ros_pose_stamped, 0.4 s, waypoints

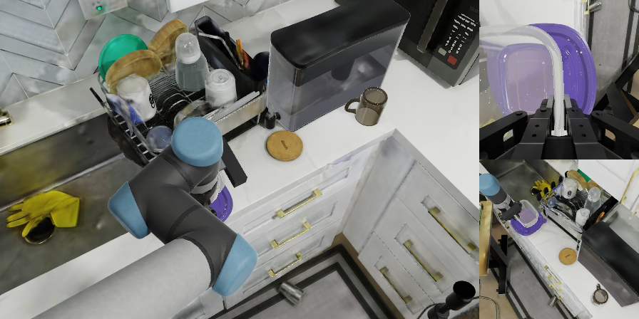R 427 -95 377, 16 12 -98, -82 -54 -20, 8. Camera 25 -220 1144, 56 5 -83, 8 -100 0
pose: {position: {x: 0.4270, y: -0.0951, z: 0.3773}, orientation: {x: -0.877, y: 0.470, z: -0.041, w: 0.089}}
gripper: {position: 0.0085}

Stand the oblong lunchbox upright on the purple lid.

pose: {position: {x: 0.4270, y: -0.0943, z: 0.3616}, orientation: {x: -0.878, y: 0.470, z: -0.038, w: 0.084}}
gripper: {position: 0.0002}
